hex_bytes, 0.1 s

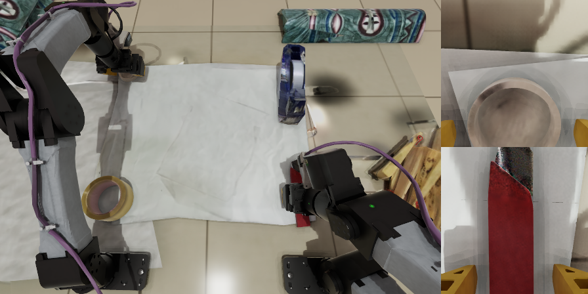R 198 528 100, 0 95 32, 100 0 1, 48. L -309 524 496, 1 96 28, 100 0 -5, 76. Camera 546, -1 92 40, 100 1 0

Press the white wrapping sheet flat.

81B7FF7AB7FF80B8007CA8148017998008008002F9
